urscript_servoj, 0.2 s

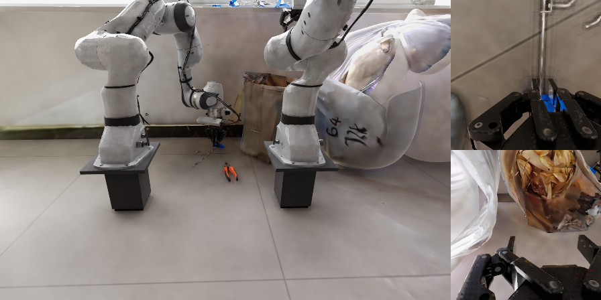R joints -7 -63 -5 -160 -1 126 -11, 346 -365 594, 47 -2 -88, 0 100 -2, 88. L joints -27 56 -5 -111 15 166 -20, 466 -12 27, -1 -1 -100, 45 89 -1, 19. Camera -868 -26 583, 91 -3 -40, -3 -100 0
servoj([-0.1147, -1.1042, -0.0834, -2.7929, -0.0252, 2.1909, -0.1951]) # right
rq_move(0) # right
servoj([-0.4638, 0.9700, -0.0947, -1.9355, 0.2632, 2.8934, -0.3478]) # left
rq_move(199) # left

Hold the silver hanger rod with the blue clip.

servoj([-0.4753, 1.0039, -0.0825, -1.9112, 0.2654, 2.9108, -0.3531]) # left
rq_move(254) # left
